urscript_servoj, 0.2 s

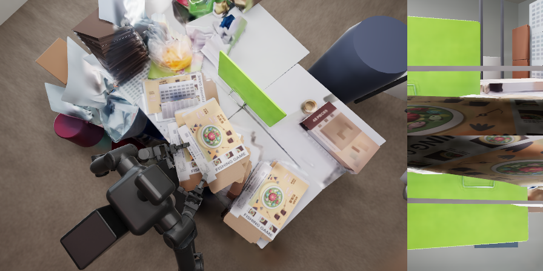R joints 36 -47 40 -126 74 32 -29, 252 -121 158, 92 39 1, -1 0 100, 23. L joints 43 22 -12 -123 -86 -1 17, 298 115 155, 92 -40 -1, -1 1 -100, 4. Camera 253 -105 1484, 13 14 -98, 75 -66 0
servoj([0.6358, -0.8135, 0.7048, -2.1972, 1.2996, 0.5628, -0.4998]) # right
rq_move(200) # right
servoj([0.7500, 0.3811, -0.2132, -2.1456, -1.5040, -0.0184, 0.2993]) # left
rq_move(244) # left

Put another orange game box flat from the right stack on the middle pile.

servoj([0.7148, -0.8456, 0.7082, -2.2092, 1.3093, 0.5937, -0.5615]) # right
rq_move(183) # right
rq_move(255) # left
